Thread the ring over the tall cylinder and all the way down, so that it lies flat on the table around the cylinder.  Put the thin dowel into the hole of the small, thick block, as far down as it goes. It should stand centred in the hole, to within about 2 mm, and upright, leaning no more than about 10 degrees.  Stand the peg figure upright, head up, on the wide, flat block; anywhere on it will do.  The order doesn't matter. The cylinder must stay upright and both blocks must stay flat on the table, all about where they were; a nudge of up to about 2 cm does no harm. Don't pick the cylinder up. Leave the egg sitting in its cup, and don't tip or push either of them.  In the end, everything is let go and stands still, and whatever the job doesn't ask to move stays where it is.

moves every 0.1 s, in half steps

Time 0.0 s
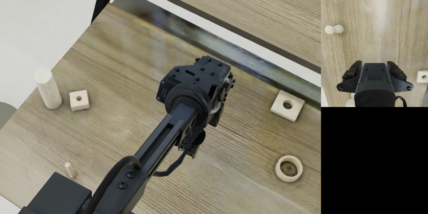C563 R515666320498600495446495416051

R478496495506504504492
R459494487510508507492
R440496476517518513500
R426498469525522518500
R421500460528526524500
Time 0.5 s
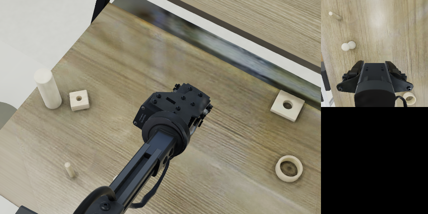C563 R504666315488599506437497422043

R417500458530528526500
R426500461527524520500
R436502466521518515500
R456510475513510509500
R469516482508502503500
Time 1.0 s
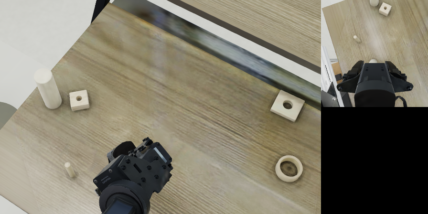C563 R487668307474592529422497438043

R485518491
R494520494500498500500
R500510498
R504504498
R502504498
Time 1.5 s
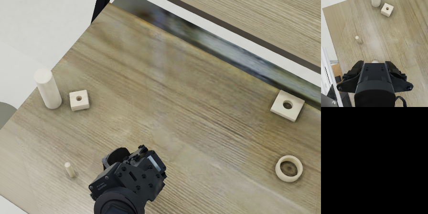C563 R485670306474591531422499438043

R502504498
hold
hold
hold
R502504498
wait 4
R502508498500502500500
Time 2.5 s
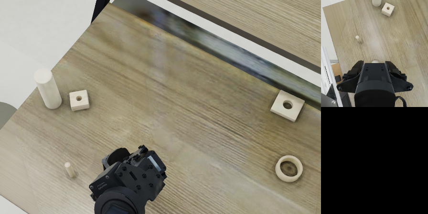C563 R485670306474591531422499437043

R506518496500504500500
R506526496
R504532496
R502532496
R502530496
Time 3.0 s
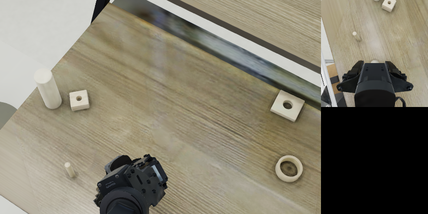C563 R485676306474591532422500437043

R502520498
R500514496
R500504500
R500498502
R502498502500502500460
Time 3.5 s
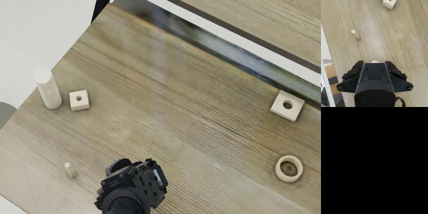C563 R485678306474591531422499437036

R502498502500502500460
R502498502500502500471
R500498502500502500482
R500498502500502500482
R500500500500500500482
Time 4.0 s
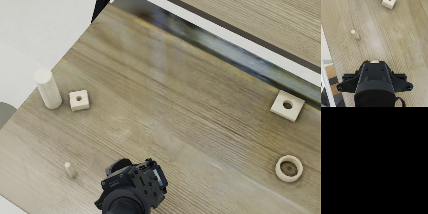C563 R485678306474591531422499438019

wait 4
R515484511502504500490
R529470518502506500490
R554476530500516500490
R574490537498526500490
R587496540498538500490
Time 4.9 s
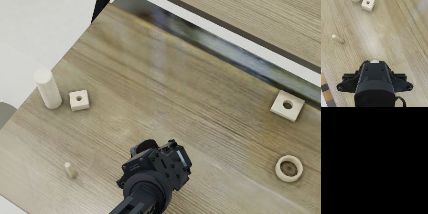C563 R496675313478591535414499449019

R591496540498544502490
R595492543500548500490
R599494543502550496490
R593496540500548496490
R588496538500546498490
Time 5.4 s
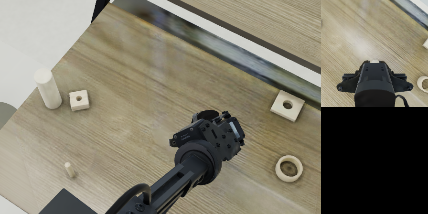C563 R515673322492591540401498484019

R586496538500546500490
R582498536498546504490
R582498536498546504490
R586498538498546500490
R589498540498542500490
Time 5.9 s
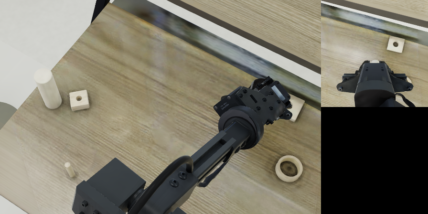C563 R538671334510591539405498530019

R593500542498540500490
R584502534498532500490
R568506527498524500490
R547510515498516500490
R530518508498508500490
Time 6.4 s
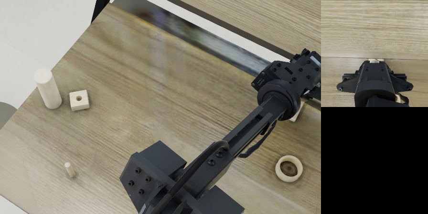C563 R554671342519591536413498550019

R512524501500504502490
R502526498
R500510498
R500494502502500500490
R498496502
